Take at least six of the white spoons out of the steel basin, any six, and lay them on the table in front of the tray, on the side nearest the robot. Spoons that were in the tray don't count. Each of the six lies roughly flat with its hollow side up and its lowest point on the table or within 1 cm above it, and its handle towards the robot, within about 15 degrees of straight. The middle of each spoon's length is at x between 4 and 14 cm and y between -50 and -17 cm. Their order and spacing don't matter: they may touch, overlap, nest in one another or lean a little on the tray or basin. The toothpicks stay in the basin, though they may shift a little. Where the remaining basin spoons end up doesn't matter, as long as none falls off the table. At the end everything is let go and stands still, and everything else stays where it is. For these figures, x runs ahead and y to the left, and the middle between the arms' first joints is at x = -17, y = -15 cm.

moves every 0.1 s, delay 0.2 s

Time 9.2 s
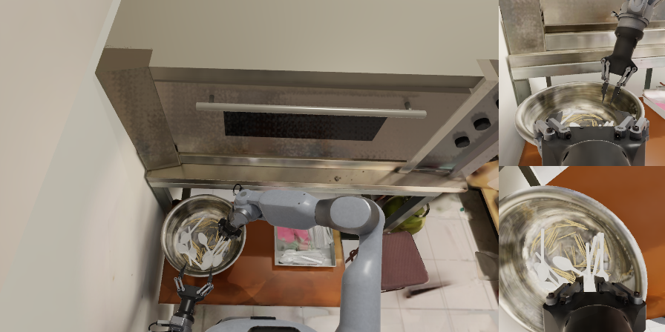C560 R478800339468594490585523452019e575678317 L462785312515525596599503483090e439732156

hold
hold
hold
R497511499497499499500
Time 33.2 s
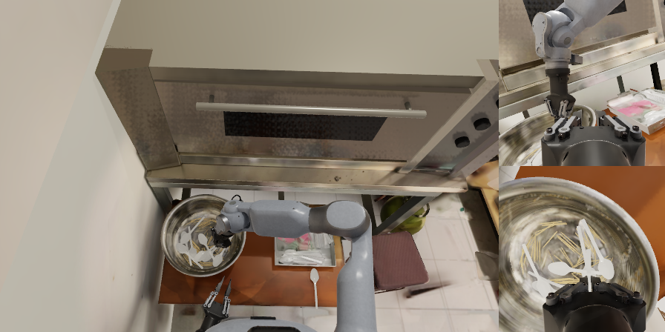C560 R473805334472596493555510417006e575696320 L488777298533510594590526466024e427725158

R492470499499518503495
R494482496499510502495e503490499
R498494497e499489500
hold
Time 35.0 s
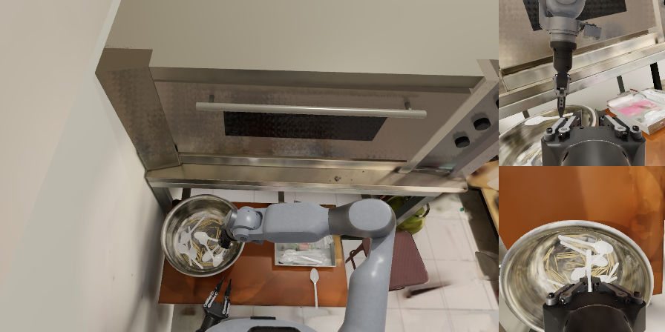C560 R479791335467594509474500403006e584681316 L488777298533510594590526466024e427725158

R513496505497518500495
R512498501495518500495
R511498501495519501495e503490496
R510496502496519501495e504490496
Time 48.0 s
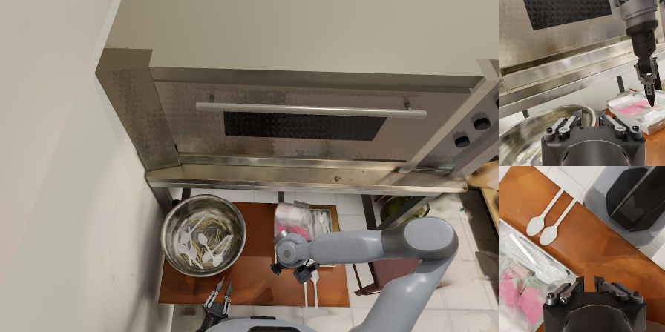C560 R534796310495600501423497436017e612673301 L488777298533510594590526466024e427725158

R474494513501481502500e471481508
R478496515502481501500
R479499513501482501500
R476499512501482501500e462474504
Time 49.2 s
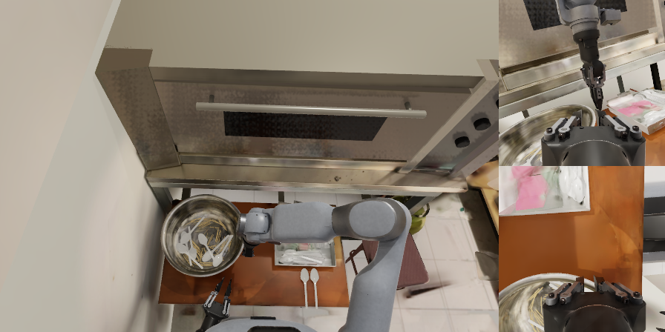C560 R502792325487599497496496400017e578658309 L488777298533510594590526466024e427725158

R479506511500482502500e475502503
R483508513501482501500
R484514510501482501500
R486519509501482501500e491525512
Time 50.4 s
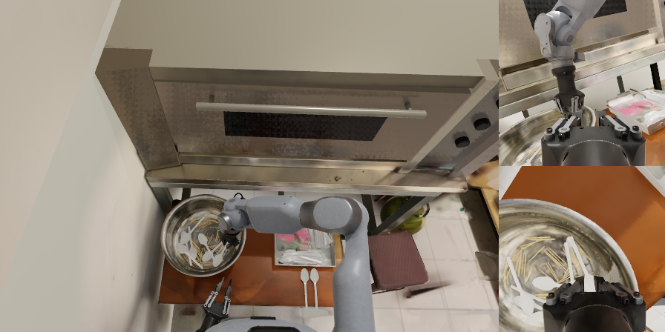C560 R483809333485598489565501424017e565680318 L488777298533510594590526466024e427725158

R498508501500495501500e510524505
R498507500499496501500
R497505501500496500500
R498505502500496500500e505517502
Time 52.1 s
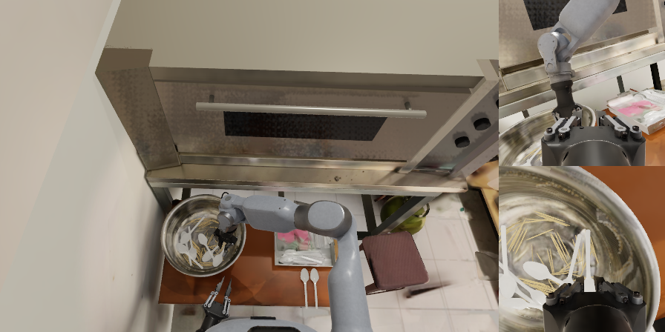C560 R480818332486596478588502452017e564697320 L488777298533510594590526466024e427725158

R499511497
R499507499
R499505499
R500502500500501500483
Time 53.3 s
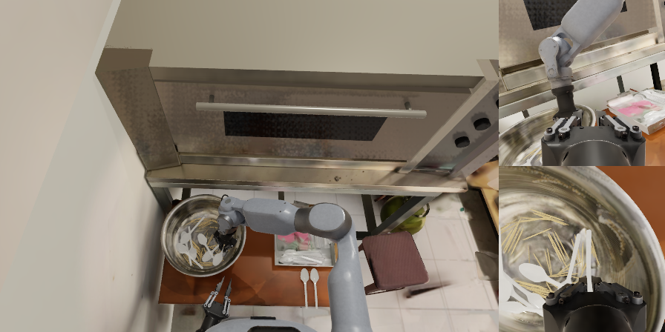C560 R479819331486597478587501450009e566701320 L488777298533510594590526466024e427725158

R499467501501517499492
R500469500500518499492
R498468500500518499492
R499468501500518499492
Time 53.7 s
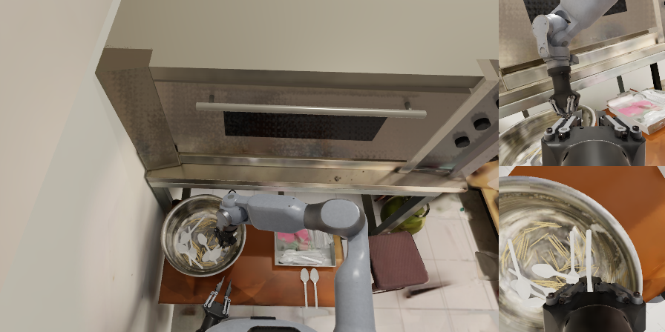C560 R479806332483597482572500430009e571693320 L488777298533510594590526466024e427725158

R499468500500518500492
R499480500500510500492
R499493500
hold
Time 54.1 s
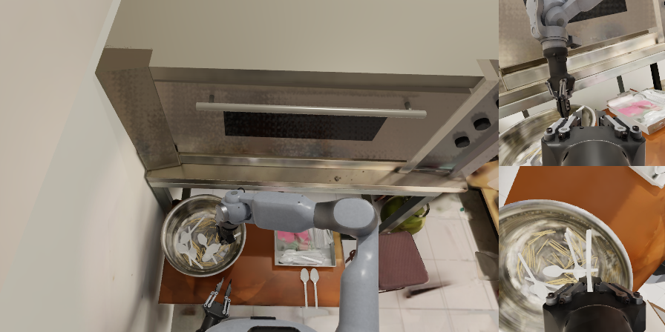C560 R479794332480597486552499414009e576688319 L488777298533510594590526466024e427725158

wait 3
R503499502500508500492
R506498503500516500492
R507498502500519500492
R506498500499518501492e507485496
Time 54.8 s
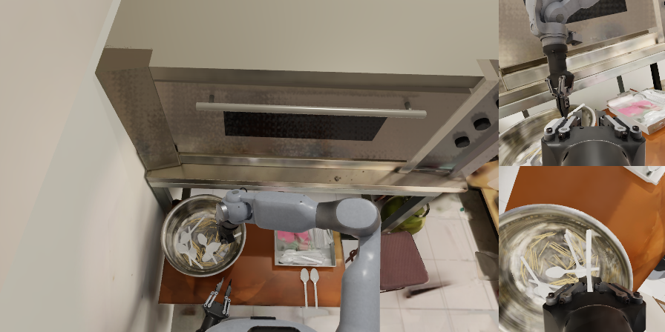C560 R480793333480597489544499410009e578687318 L488777298533510594590526466024e427725158

R505498500499518501492e499464494
R511497507501519499492
R511498505500518500492
R511498504499518500492
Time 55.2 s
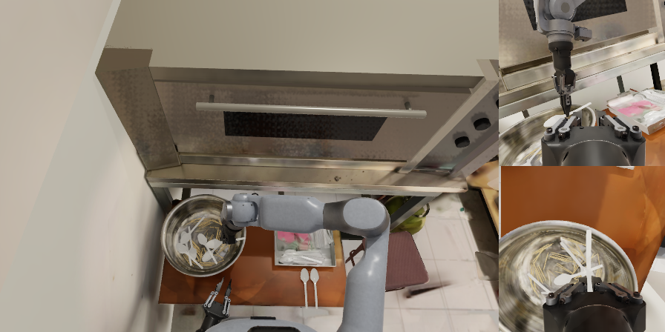C560 R482792334475597493517497401009e581682317 L488777298533510594590526466024e427725158

R511498504499519500492e502480494
R510498505500518501492e505484494
R510498504499518501492
R509498503498518501493
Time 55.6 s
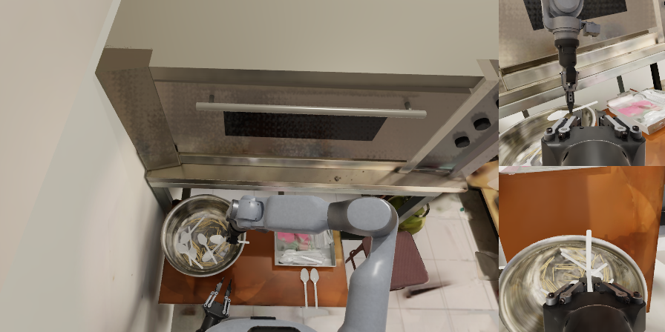C560 R486791335473596499489495401009e582674315 L488777298533510594590526466024e427725158

R507498502498518502493e503485494
R507499501498519503493e499478492
R511498505499519502493
R511498504499518502493
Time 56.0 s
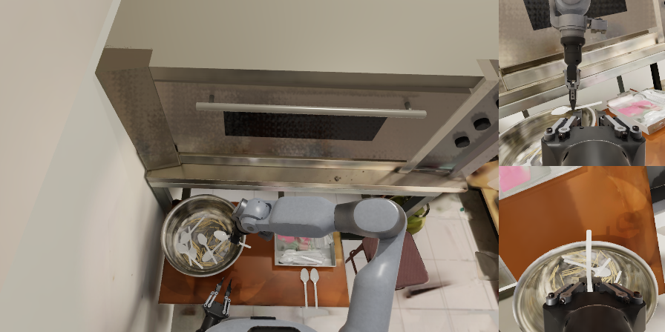C560 R489790336470595503462491408009e585671313 L488777298533510594590526466024e427725158

R510498503498518502493
R508497502498518503493e507493495
R508498503498518504493e509494495
R510498503497518503493
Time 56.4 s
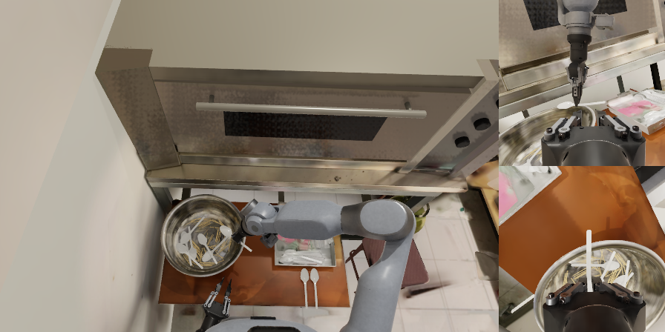C560 R493789338468594509439487422009e588667311 L488777298533510594590526466024e427725158

R510498503497518503493
R508497504497518504493
R509498502497518505493
R509498503497518505493e519509497
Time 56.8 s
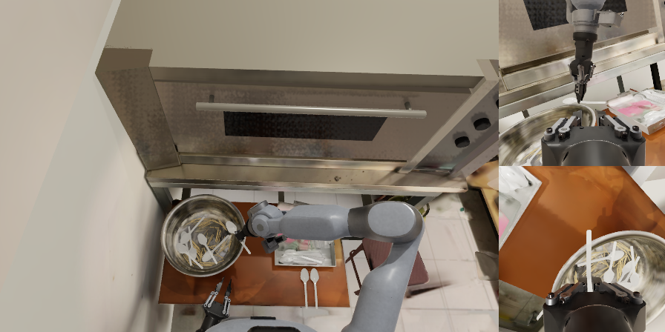C560 R496788339466593514421480442009e592666309 L488777298533510594590526466024e427725158

R508499500496518505493
R507498501496518505493
R507499501496517505493
R507499501496517506493
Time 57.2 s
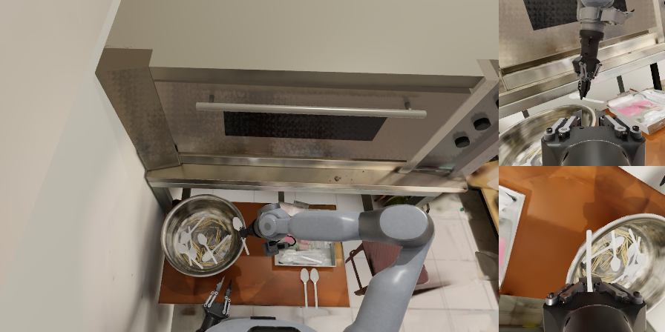C560 R499787340464591520410472466009e599669307 L488777298533510594590526466024e427726158

R508499500495517506493 L505501511
R508498500495517506493 L510502523499501500500
R508498502496517506493 L513500529500502500500e500536516
R508499501496517506493 L513498529501502500500e499536518
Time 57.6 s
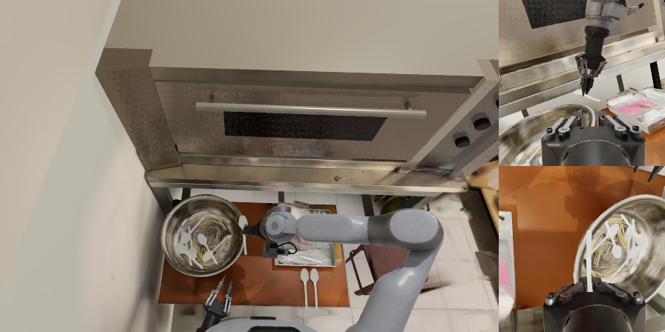C560 R502786341461589524408462492009e605672305 L489779301533511594590526465024e428729159

R507499500495517507493 L515500528500503500500
R507499500494517507493 L514501528
R506498499495516507493 L512500527501502500500
R504498498496513506493 L511501523
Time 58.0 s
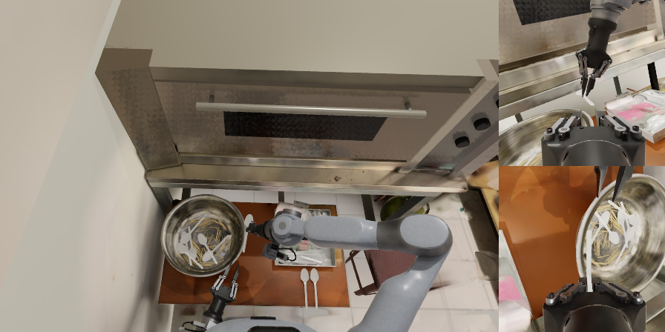C560 R506785342460587529413454518009e612675302 L495779312536512593589526462024e429743166

R502499496497510505493 L508502518500501500500
R499499493498505503493 L505501509e493511512
R497499488 L502501503e489504508
R496498489499501501493 L502502499
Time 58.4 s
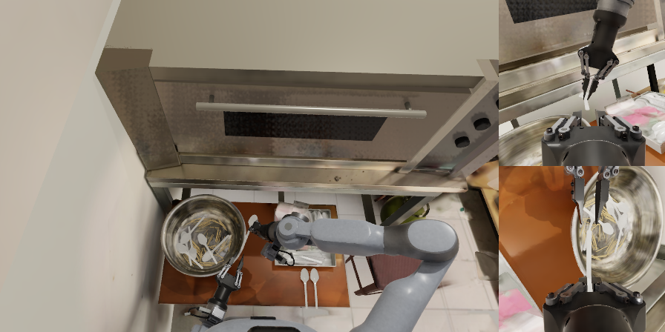C560 R507785343459585533421449534009e616679300 L498779320537511592588526461024e431752171

R497499490
R497499492
R497500492
R497499493500501500493
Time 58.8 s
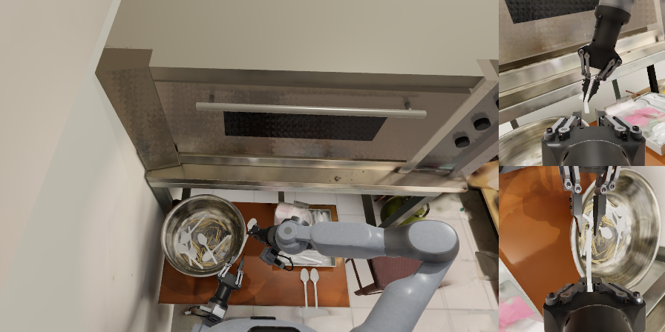C560 R506784339458585532423448536009e616679300 L499779321538511592588526461024e429753173

R497500492
R498500493 Le494500503
R499500496 L500500500500500500476e494500503
R499500498 L500500501500501500476
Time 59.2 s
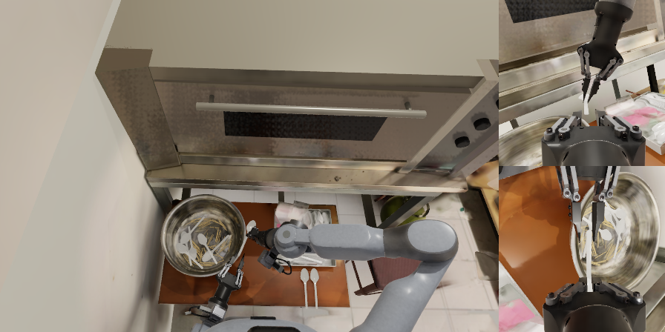C560 R505784336459585533423448537009e616679300 L499779321537511592588526461024e429753173

L500500501500500500486
L501500500500500500494
L501500500500500500494
L501500500500500500494
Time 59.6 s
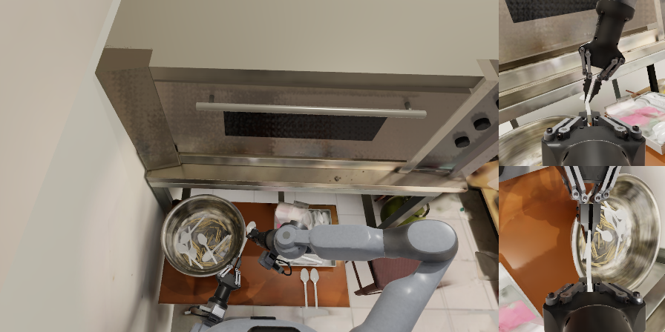C560 R505784336459585533423448537009e616679301 L499779321537511592588526461007e427753174

hold
R499500499500500501520
R499499499500500501520
R499500499497499499516 L500500500492498479494
R501502499494498497500 L498500501484495458494
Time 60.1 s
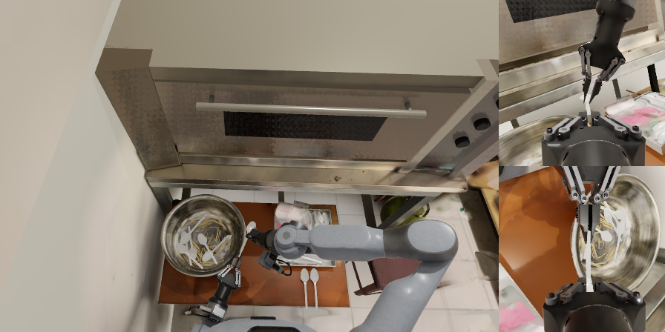C560 R505784335458585533423448537017e616679301 L499779321537511592588526461007e428753174

R501500501494498496500 L496499501481493452494
R502500502495499496500 L496499500481492453494
R501500502495498496500 L497498500481492453494e507498496
R501500501494498496500 L497499500482493453494e501499499
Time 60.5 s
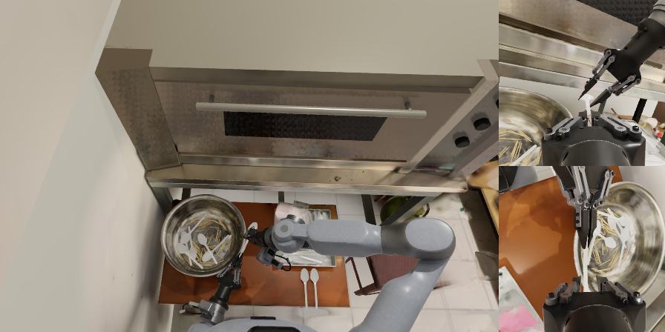C560 R504784334460588524420453538027e614678302 L500780321538512592588464468007e433753172

R501499502494499496500 L498499500482494453494
R501500502495499496500 L497500501481493453494
R501500502495498496500 L497501501481493453494e506499498
R501500501494498496500 L497499501482493453494e498500500
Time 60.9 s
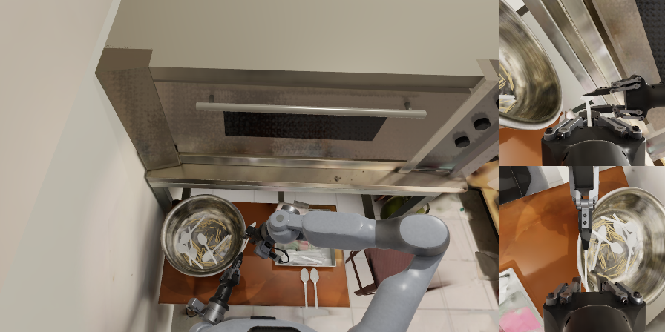C560 R504784333464592515417461539027e610677304 L500780321538512592542409495007e437753170

R501500502494498496500 L499501500482494453494
R501500502494498496500 L499501500481494453494
R501500501494498496500 L497503500480493453494e503499498
R500501501494499496500 L497501500481493453494e495499501
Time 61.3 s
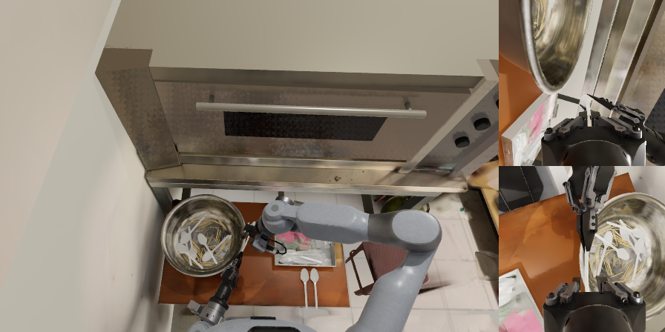C560 R504784332469595505413469539027e606676306 L500779321539512591471407524007e440753169

R500501501497500498491 L500501499482495453494
R501501502499500499491 L500501500481494453494
R502501501500500500490 L498502500489496474494e499499500
R502501501500501500495 L498500499498499494494e486499503
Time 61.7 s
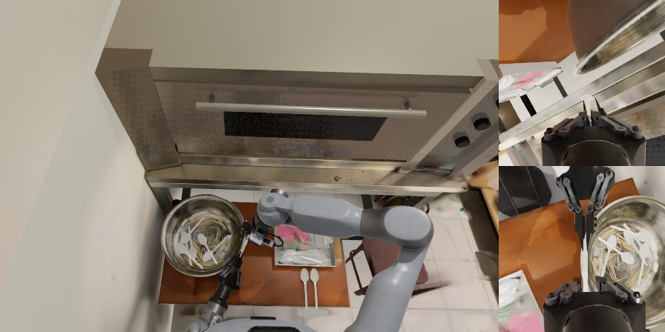C560 R503784332472596499411475539022e602676308 L500779321539512591418460541007e442753168

R502501501500501500483
R502501501500500500485
R501500501500500500492
R500500501500500500495 L502501499
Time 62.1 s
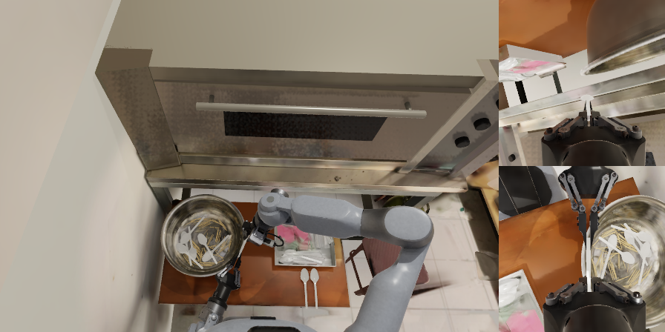C560 R504784332472596499411475539007e602676308 L499779321538512592412474540007e441753168

R500500501500500500495
R500500501500500500495
L501501499499500500519
L501500499499500500519
L495498486500500500515
L487495474e483469482
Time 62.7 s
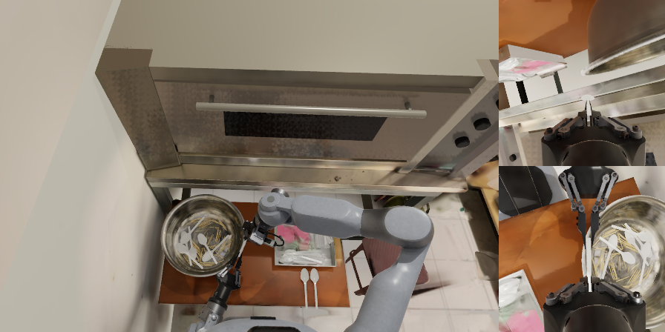C560 R504784332472596498411475539006e602676308 L500780320539513591412474541015e440751167

R511507492501498498495 L484499470499498501500e482463480
R521514485502496497495 L485499473500497500500
R527517480502495496495 L485498474500497500500
R527516480502495496495 L484500474500497501500
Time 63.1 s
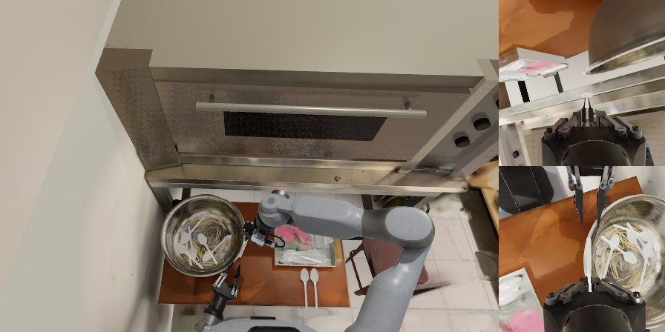C560 R506786331473596499410475537006e603676308 L496778311538512592412474540024e436741162

R526516481502495496495 L484499474500496500500
R527517481502495496495 L484500474500496500500e486467492
R527517480501495496495 L490501484507500522500e491480495
R527516480501495496495 L498502494513505543500
